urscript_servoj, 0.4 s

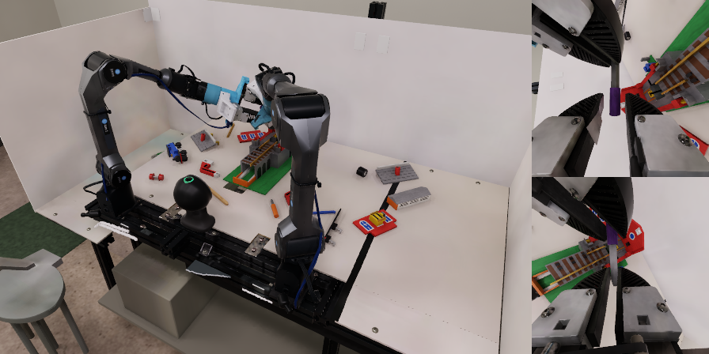R joints 40 93 -76 -21 41 -14, 380 -31 327, 61 23 -76, 76 -46 47, 12. L joints -18 92 -57 83 -31 28, 410 35 338, 59 -72 -37, -17 34 -92, 33. Camera -543 -509 840, 71 40 -57, 49 -87 0
servoj([0.6944, 1.6224, -1.3348, -0.3590, 0.7194, -0.2424]) # right
rq_move(223) # right
servoj([-0.3180, 1.6139, -0.9884, 1.4471, -0.5446, 0.4822]) # left
rq_move(164) # left

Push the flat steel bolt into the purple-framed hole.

rq_move(255) # right
servoj([-0.3214, 1.6139, -0.9886, 1.4461, -0.5344, 0.4884]) # left
rq_move(178) # left
